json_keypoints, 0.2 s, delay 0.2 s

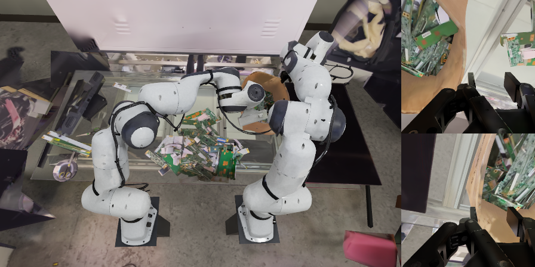R 658 -513 254, 18 9 -98, -22 97 5, 44. L 494 -228 239, 44 -1 -90, -27 95 -14, 43. Camera -148 -1 1168, 46 -2 -89, -2 -100 1
{"right": {"points": [636.7, -523.9, 371.2, 665.2, -544.6, 252.1, 650.9, -482.2, 255.1]}, "left": {"points": [441.3, -227.0, 347.2, 485.1, -197.5, 234.9, 502.5, -257.9, 243.7]}}

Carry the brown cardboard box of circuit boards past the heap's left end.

{"right": {"points": [661.6, -536.4, 359.0, 688.1, -555.1, 239.1, 672.7, -493.2, 243.1]}, "left": {"points": [454.4, -269.9, 332.9, 498.1, -239.9, 220.6, 516.6, -300.1, 229.7]}}
